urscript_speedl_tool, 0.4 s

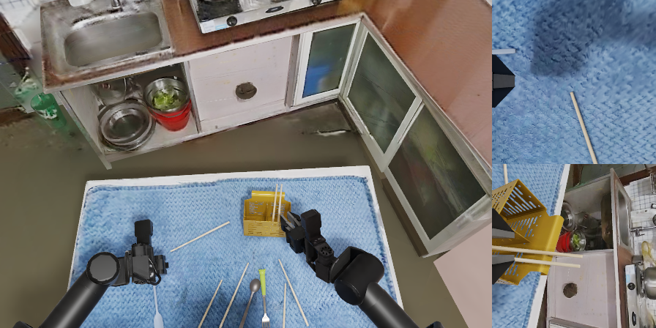R 115 1102 440, -41 47 78, 90 8 43, 17. L -277 1205 312, 5 98 17, 99 -8 15, 0. Camera 1285, -1 87 50, 100 1 0

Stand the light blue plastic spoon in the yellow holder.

speedl(in_tool([-0.036, -0.003, -0.035, -0.04, -0.30, 0.02]), a=5) # right
rq_move(211) # right
speedl(in_tool([-0.035, -0.045, -0.001, 0.10, -0.10, -0.08]), a=5) # left
rq_move(207) # left
